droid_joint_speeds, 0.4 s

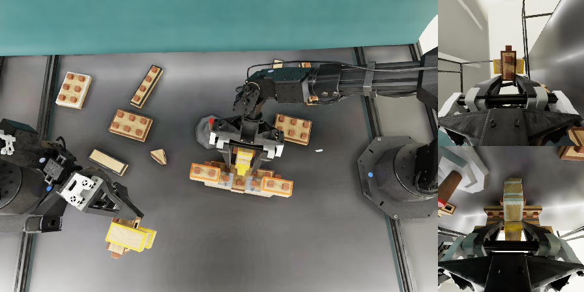R joints -20 17 16 33 66 66, 32 -72 71, -49 11 -86, -22 -97 0, 50. L joints 13 -2 71 50 -79 79, -82 145 178, -57 -82 5, 4 -9 -100, 31. Camera -120 -7 704, 29 -2 -96, -3 -100 1

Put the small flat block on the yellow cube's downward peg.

[0.00, 0.01, -0.01, 0.00, 0.01, -0.01, 1.00, -0.02, 0.01, 0.01, -0.04, -0.02, 0.03, 1.00]
